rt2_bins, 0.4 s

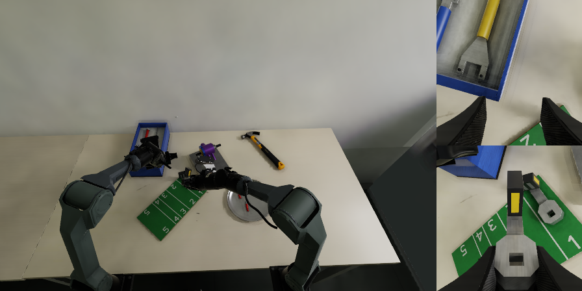R 333 31 138, 39 57 -73, 25 -82 -51, 32. L 451 180 120, 44 8 -89, 23 -97 2, 47. Camera -111 -55 895, 64 -2 -77, -4 -100 0

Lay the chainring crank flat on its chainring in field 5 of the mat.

0 110 154 118 117 95 143 255 147 160 130 148 106 105 136
